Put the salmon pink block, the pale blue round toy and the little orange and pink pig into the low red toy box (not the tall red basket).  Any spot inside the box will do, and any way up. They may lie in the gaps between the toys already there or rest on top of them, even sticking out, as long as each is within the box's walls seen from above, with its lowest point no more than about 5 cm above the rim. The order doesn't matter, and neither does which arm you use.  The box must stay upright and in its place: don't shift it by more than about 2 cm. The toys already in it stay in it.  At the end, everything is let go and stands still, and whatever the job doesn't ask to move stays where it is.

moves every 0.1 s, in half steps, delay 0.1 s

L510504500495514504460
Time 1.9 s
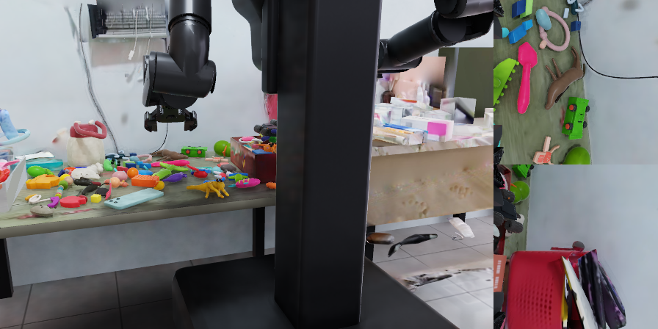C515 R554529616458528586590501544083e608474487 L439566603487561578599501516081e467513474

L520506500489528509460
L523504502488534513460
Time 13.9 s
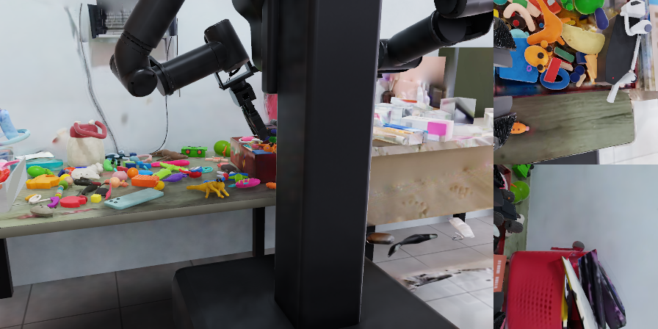C515 R554529616458528586590501544083e608474487 L510565581540590516526505404031e432515518

L517504423502502494500e503502408
L513504445
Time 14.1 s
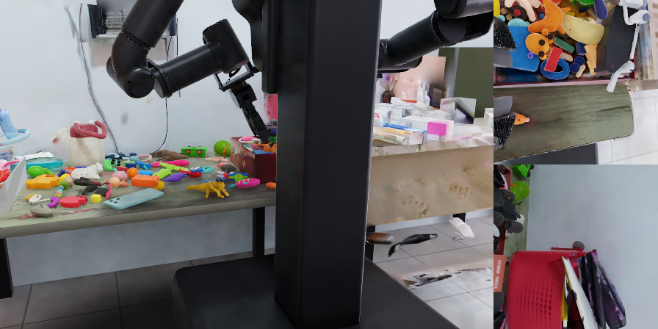C515 R554529616458528586590501544083e608474487 L512566573542589517526506404031e432515512

L509510450502502497500
L514516443506502495500
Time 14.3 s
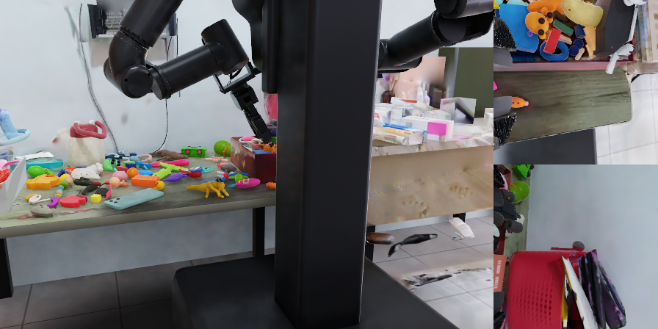C515 R554529616458528586590501544083e608474487 L513566570543588518525508404031e432515505

L512516442e498484424
L507532463500500500500e507490446
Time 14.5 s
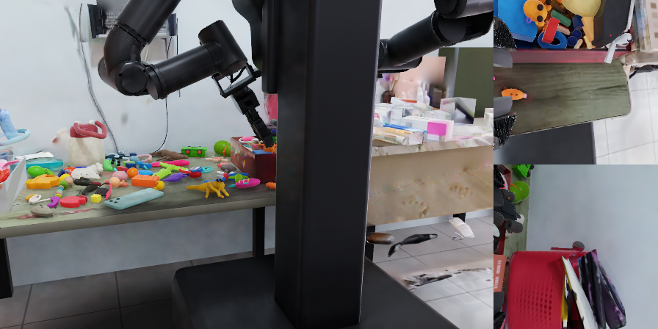C515 R554529616458528586590501544083e608474487 L514568563545588518525508403031e432513498

L505548479505498504500
L501540481
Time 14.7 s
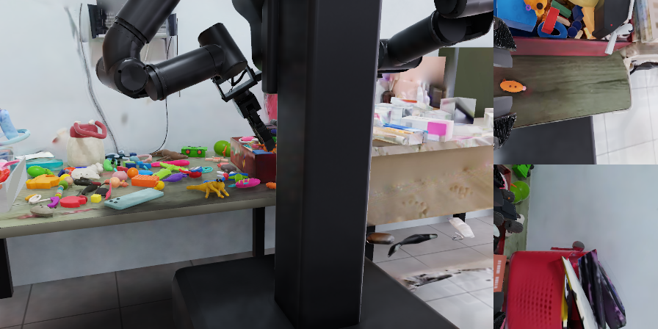C515 R554529616458528586590501544083e608474487 L515572562544587521525511404031e433513494

L500534490499500504500
L498536506
